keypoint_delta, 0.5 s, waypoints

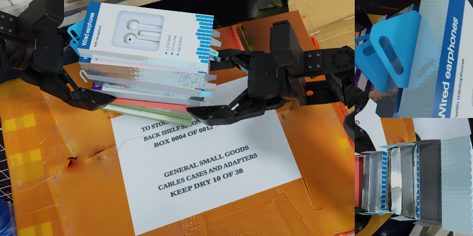R 25 621 314, -90 43 11, 12 1 99, 82. L -113 623 331, 73 68 8, 10 0 -99, 85. Camera 704, 0 93 38, 100 0 0

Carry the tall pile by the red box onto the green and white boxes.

R489510506500498527502498490 L492511518494501504502501483
